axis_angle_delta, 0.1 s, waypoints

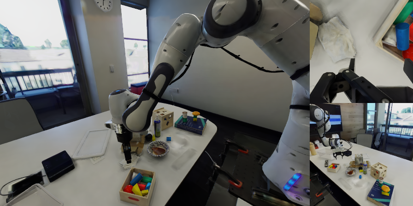R 582 246 138, 0 -4 -100, -84 55 -2, 76. Camera 159 533 617, 60 -72 -36, -77 -63 -2

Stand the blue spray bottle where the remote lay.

position: 0.6 -5.3 2.3; rotation: 0.62 -0.01 0.79 3.0; gripper: 7.6
